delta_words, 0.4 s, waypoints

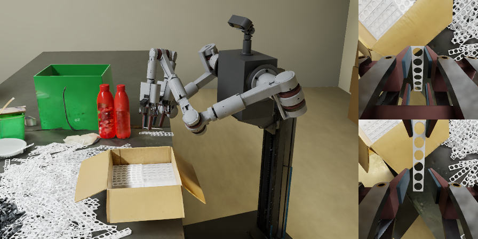R -100 654 1744, -23 89 -39, -86 0 52, 31. L -141 644 1679, -10 98 -18, -85 1 53, 20. Camera 839, 0 34 94, 100 0 0

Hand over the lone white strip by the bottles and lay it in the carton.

R right 6 up 7 away 6 tipaway 0 open 1 L right 0 close 2
